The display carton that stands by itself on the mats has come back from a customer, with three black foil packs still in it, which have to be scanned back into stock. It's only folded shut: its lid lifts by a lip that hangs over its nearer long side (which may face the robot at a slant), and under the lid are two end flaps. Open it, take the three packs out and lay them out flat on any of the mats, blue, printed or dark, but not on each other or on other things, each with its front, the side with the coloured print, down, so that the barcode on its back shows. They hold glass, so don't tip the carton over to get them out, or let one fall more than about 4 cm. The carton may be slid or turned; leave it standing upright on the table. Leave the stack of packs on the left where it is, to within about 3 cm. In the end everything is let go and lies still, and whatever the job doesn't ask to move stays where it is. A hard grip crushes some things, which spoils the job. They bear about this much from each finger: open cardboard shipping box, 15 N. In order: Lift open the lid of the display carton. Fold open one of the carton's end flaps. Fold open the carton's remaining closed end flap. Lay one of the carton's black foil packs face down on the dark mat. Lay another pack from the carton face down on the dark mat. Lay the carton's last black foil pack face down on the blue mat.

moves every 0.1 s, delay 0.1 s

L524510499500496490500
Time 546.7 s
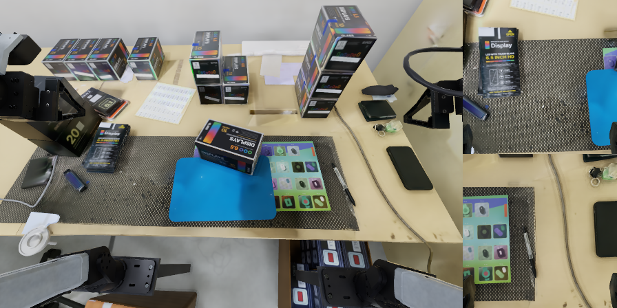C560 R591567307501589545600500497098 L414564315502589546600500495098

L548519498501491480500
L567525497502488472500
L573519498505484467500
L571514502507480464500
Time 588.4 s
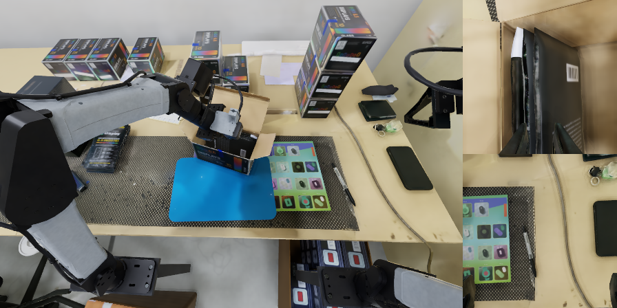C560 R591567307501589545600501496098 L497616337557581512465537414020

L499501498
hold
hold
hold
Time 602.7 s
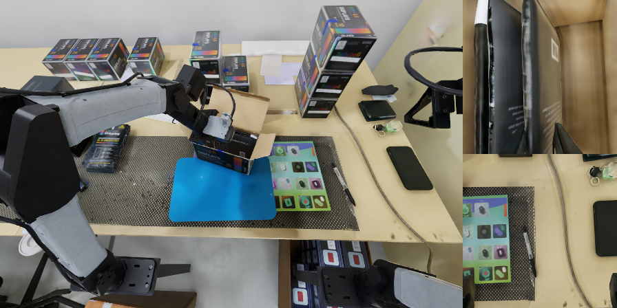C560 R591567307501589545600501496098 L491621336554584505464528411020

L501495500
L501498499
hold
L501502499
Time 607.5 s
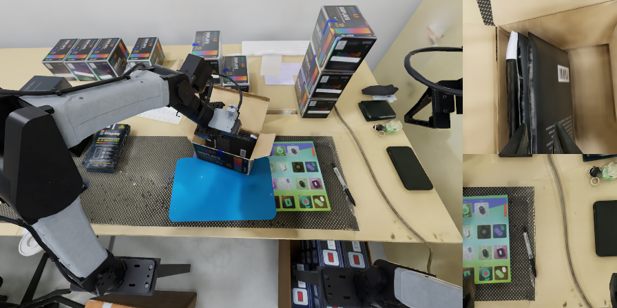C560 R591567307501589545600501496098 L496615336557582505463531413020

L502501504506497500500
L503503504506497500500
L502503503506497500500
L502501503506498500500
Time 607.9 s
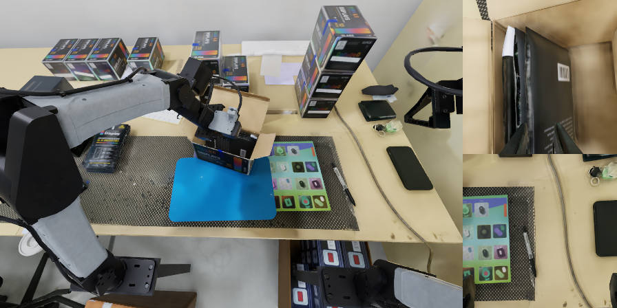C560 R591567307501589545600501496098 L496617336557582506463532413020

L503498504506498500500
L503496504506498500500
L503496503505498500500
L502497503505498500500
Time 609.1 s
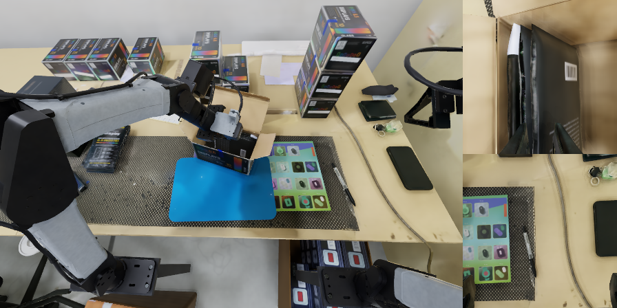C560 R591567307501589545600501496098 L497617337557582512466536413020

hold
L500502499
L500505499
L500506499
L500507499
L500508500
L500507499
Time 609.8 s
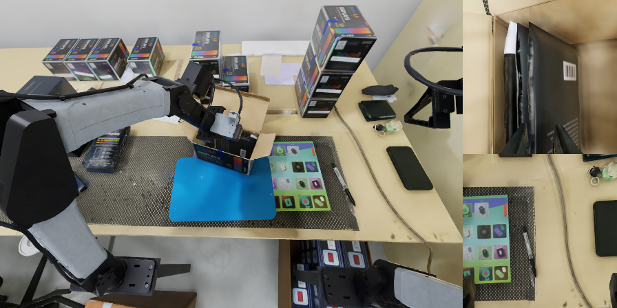C560 R591567307501589545600501496098 L497618337557582512466537413020

L500506499
L500504500
L500504499
L500504499
L500504499
L500504499
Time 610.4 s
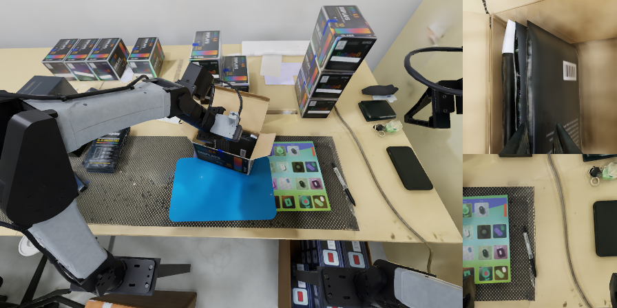C560 R591567307501589545600501496098 L497619337557581512466537414020

L500504499
L499504499
L499504498
L499504498
L499504498
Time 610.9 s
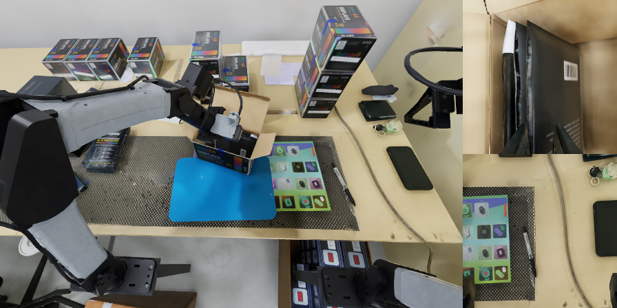C560 R591567307501589545600501496098 L497619337557581513466538414020

L499504498
L499504498
L499504498
L499504498
L499503498
L499504498
L499504498
L499503498
L499503498
L499503498
L500503498
L500503499
L500503499
L497502498
L495502497
L492502496
L490502495
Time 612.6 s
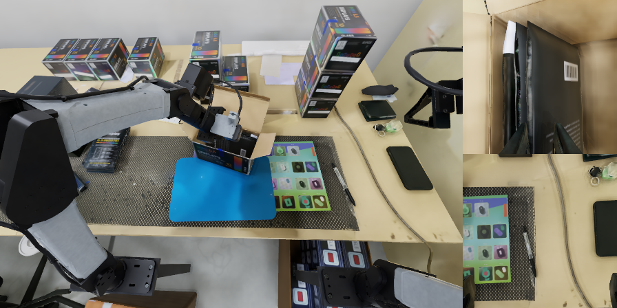C560 R591567307501589545600501496098 L497619337558581513466538414020

L488503496
L485503497
L483504497
L481505497499499504500
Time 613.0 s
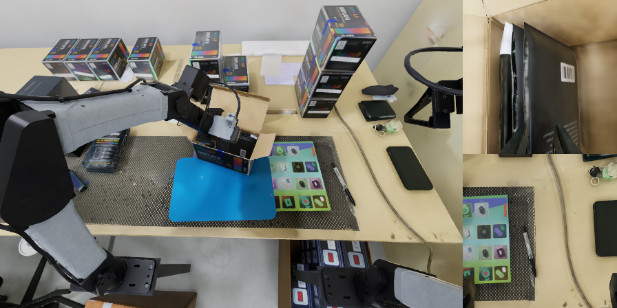C560 R591567307501589545600501496098 L496619336560579512466539414020

L480508499499499505500
L479510500499498506500
L480510500499498506500
L481510501499498506500
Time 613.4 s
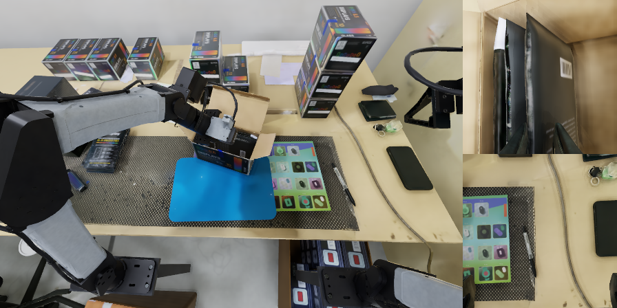C560 R591567307501589545600501496098 L494621335560579510465538414020

L487503506502499503500
L491499508504499502500
L492500508504499502500
L493499509504499501500
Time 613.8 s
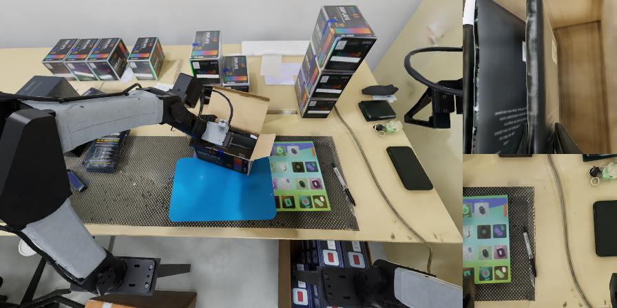C560 R591567307501589545600501496098 L491624334558581508465534413020

L494498509505499501500
L494498509504499501500
L495497509504499501500
L495496509504499501500
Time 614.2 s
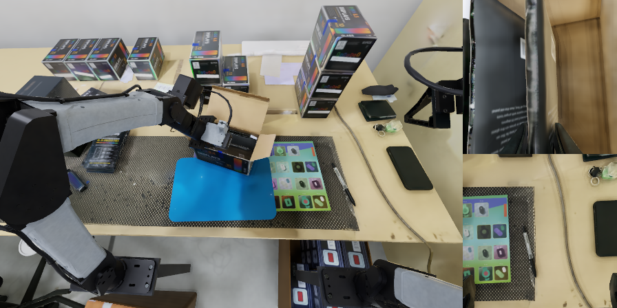C560 R591567307501589545600501496098 L490625334558581508465534413020

L495496509504499501500
L495496509504499501500
L496496508504499501500
L498496506504500501500
L499496504
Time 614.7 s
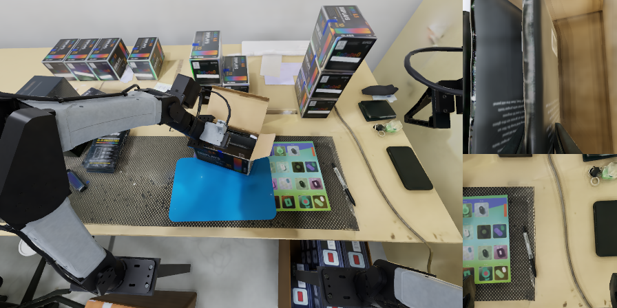C560 R591567307501589545600501496098 L489625335557581509465535413020

L500495503
L501495503
L501495502
L501495502
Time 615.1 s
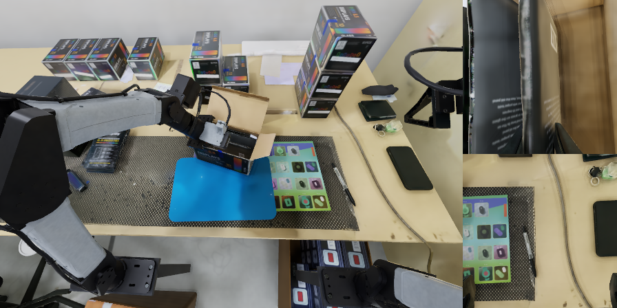C560 R591567307501589545600501496098 L489625335557582510465535413020

L501495502
L501495502
L501495502
L501495502
L501495502
L501495502
L501495502
L501495502
L501496502
L502496502
L502497501
L502497501
L502497501
L502498501
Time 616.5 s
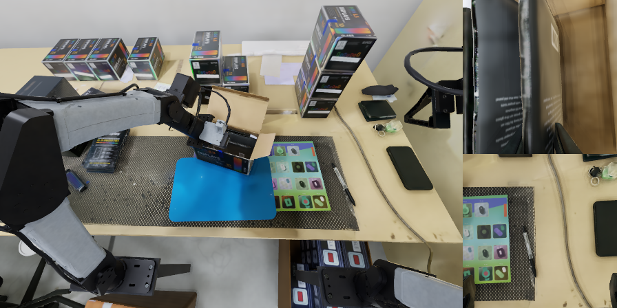C560 R591567307501589545600501496098 L489624336557582511465536414020

hold
hold
hold
L499501496496500502500
L498502493492500503500
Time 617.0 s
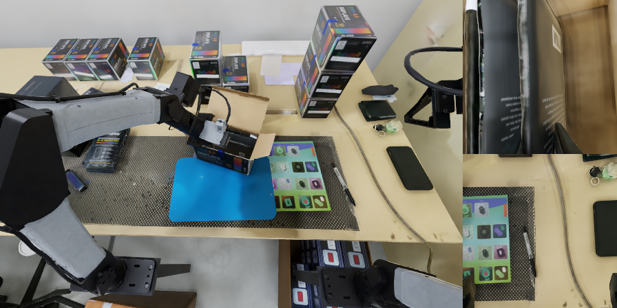C560 R591567307501589545600501496098 L489624336557581511465537414020

L497502492490500504500
L496508489487500505500
L495514486485500506500
L494519485483500507500
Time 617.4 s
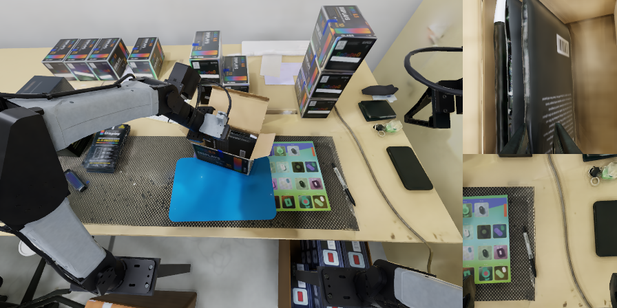C560 R591567307501589545600501496098 L490618338557581511465537414020

L494523484482500507500
L494526483481500508500
L494524485482500507500
L496522488483500506500
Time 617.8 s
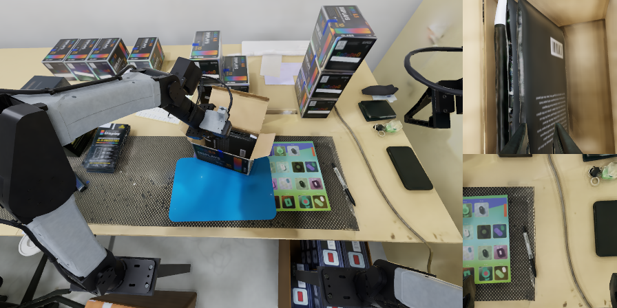C560 R591567307501589545600501496098 L489617337554584506464529412020

L496522488485500505500
L496524487487500505500
L495524486488500504500
L496524487489500504500
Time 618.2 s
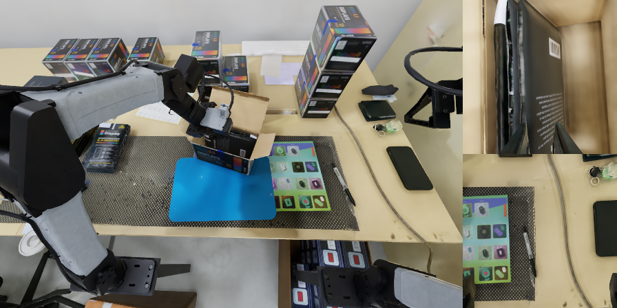C560 R591567307501589545600501496098 L490617338553585502463525410020

L496524489489500503500
L496523489490500503500
L497520490491500503500
L497517491493500503500
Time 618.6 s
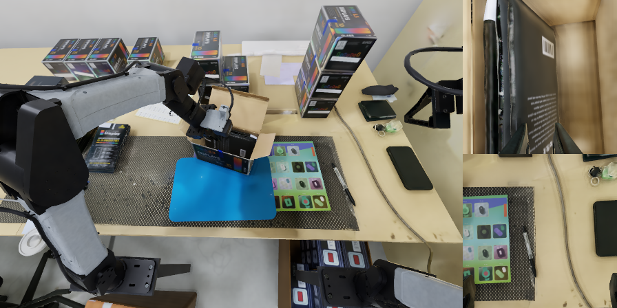C560 R591567307501589545600501496098 L489619337552585499463522410020

L497516492493500503500
L497516492494500503500
L497516492495500503500
L497516492495500503500
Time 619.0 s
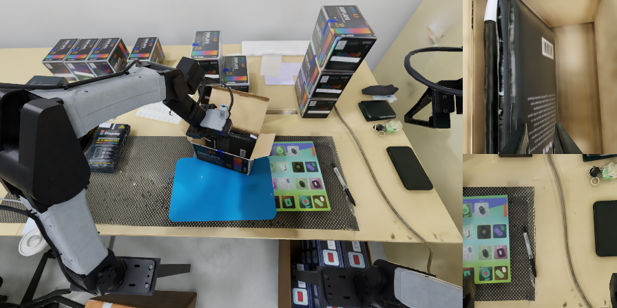C560 R591567307501589545600501496098 L489619337552585498463520409020

L497516492495500503500
L497502492497500503500
L497489492498499502500
L501479494500499501500
L507468499503499500500
L517471505506499499500
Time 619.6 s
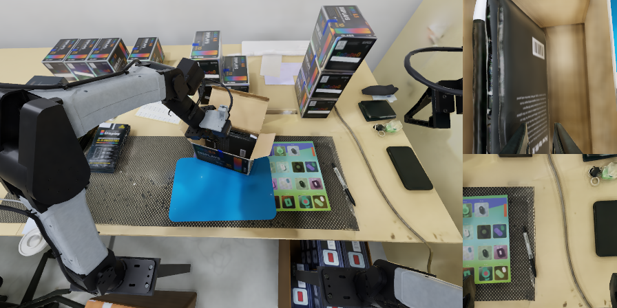C560 R591567307501589545600501496098 L489618335551586495463517409020

L522479506506499498500
L521490504505498499500
L518495507505498499500
L514496510505497499500
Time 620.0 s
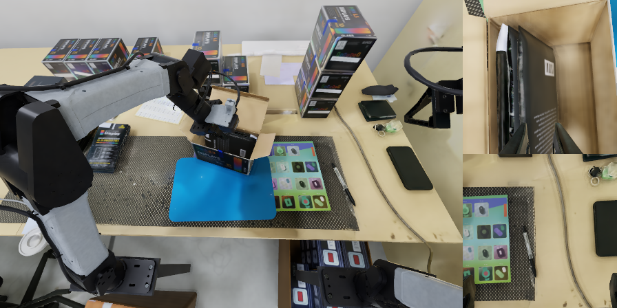C560 R591567307501589545600501496098 L494613335552585496463519409020

L511497512506498499500
L508498512506498499500
L508498512507498498500
L508500512507498498500
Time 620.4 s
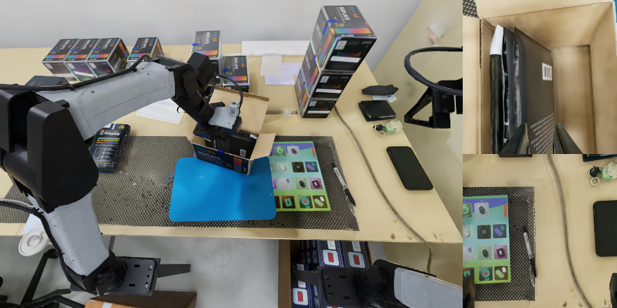C560 R591567307501589545600501496098 L495616335551586495463517409020

L507502510507499498500
L506503508506499498500
L505504506505499499500
L505503505505499499500
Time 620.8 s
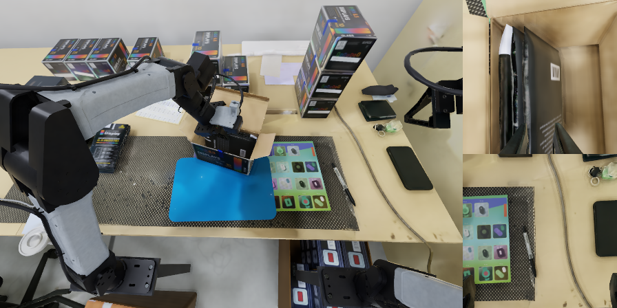C560 R591567307501589545600501496098 L496616336552585497464519409020

L505501505504499499500
L504501504504499499500
L504501504504499499500
L503500504504499500500
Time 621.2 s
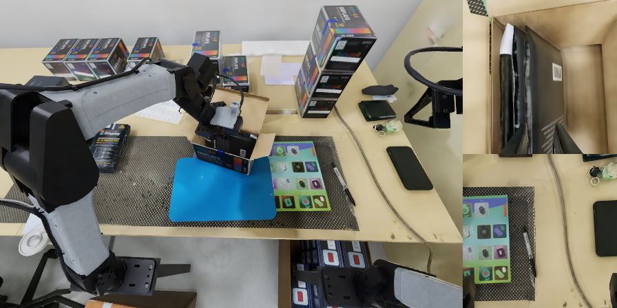C560 R591567307501589545600501496098 L496617336552585498464520409020

L503497504503499500500
L502495504
L500495502
L500495501
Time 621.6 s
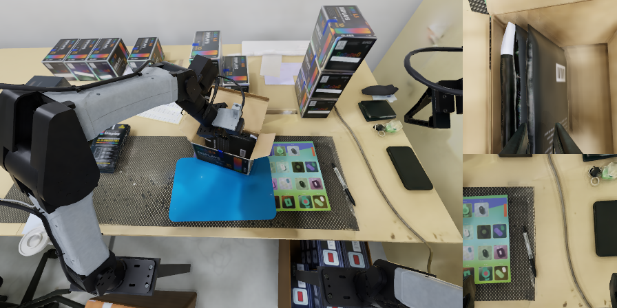C560 R591567307501589545600501496098 L497618337552586500465522409020

L500495501
L500495500
L500496500
L500496500
L500496500
L500496500
L500496500
L500496500
L500496500
L500496500
L500496500
L500496500
L500496500
L500497501
L500498501
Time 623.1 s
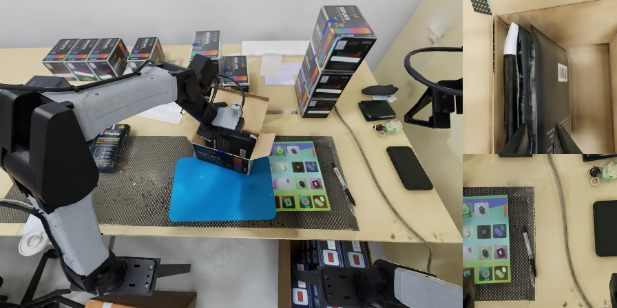C560 R591567307501589545600501496098 L497617337552585501465523409020

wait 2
L500502500
L500505500
L500506499
L499509499
L499511498
L499511498
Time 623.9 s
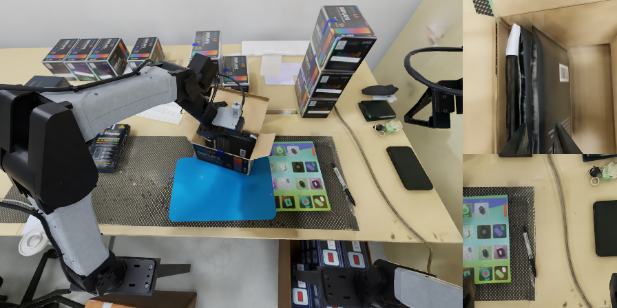C560 R591567307501589545600501496098 L497617337552585502465523409020

L498511497
L499509497
L498509497
L498509497
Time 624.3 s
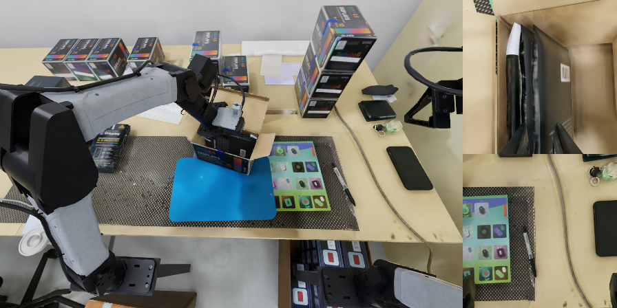C560 R591567307501589545600501496098 L497617338552585502465524409020

L498509497
L499508497
L500505499
L499505499
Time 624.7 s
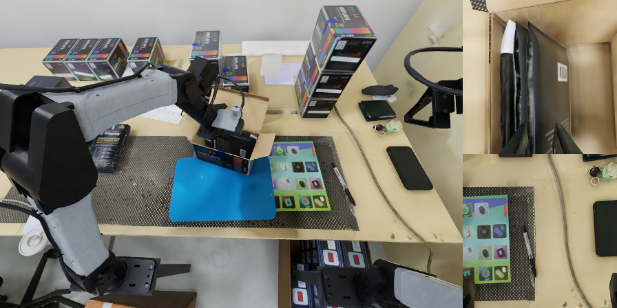C560 R591567307501589545600501496098 L497618337552585502465523409020

L499505499
L499505498
L499504498
L499504498
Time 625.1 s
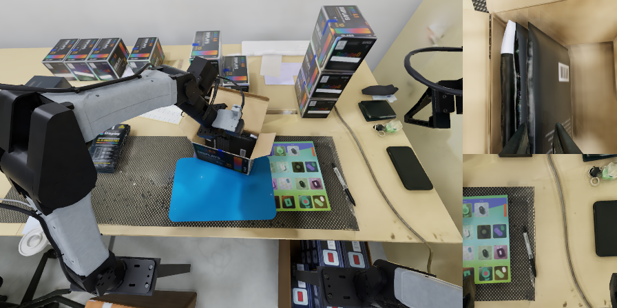C560 R591567307501589545600501496098 L497618337553585502465524410020

L499504498
L499504498
L499504498
L499504498
L499504499
L500503499
L500503499
L500503499
L500503499
L500503499
L500503499
L499503499
L497503498
L495502497
L492503496
L490503494
L487503494
L485504495
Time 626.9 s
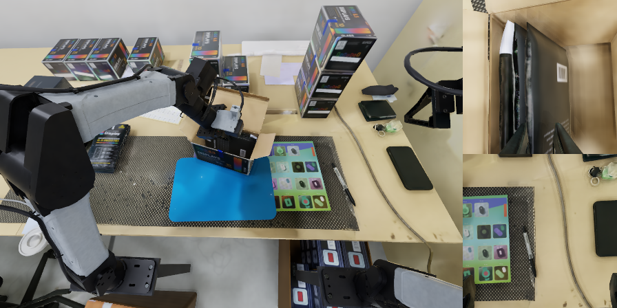C560 R591567307501589545600501496098 L497619337554584502465525410020

L483505496
L481506496499500503500
L479508497499499504500
L478511497498499505500
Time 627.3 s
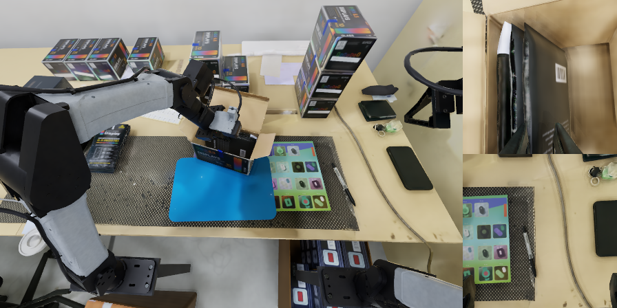C560 R591567307501589545600501496098 L496619336557582502464527411020

L477512496498498506500
L476515496498498507500
L476514496498497507500
L475515494497497508500
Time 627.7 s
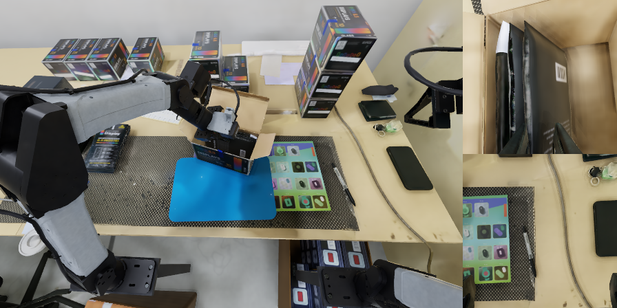C560 R591567307501589545600501496098 L496619336560580502464529411020

L473516492497496509500
L473515490496496509500
L483501494500498505500
L492490501503500502500
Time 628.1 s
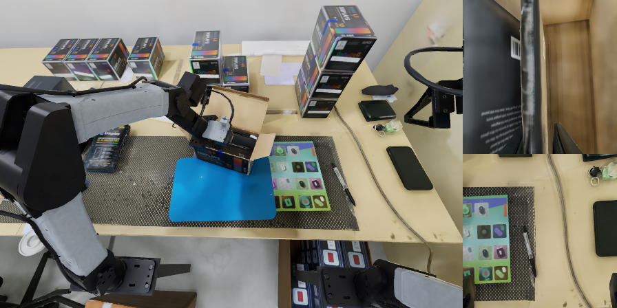C560 R591567307501589545600501496098 L490626333554584499464521409020

L493488502504500501500
L494487502504500500500
L494487502504500500500
L494487503504500500500
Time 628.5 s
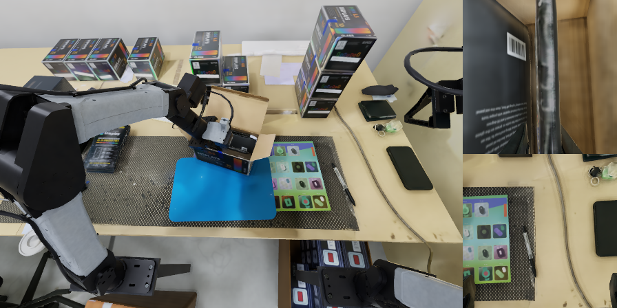C560 R591567307501589545600501496098 L489627333553585498464520409020

L495486503504500500500
L495486503504500500500
L496487502503500500500
L499491501
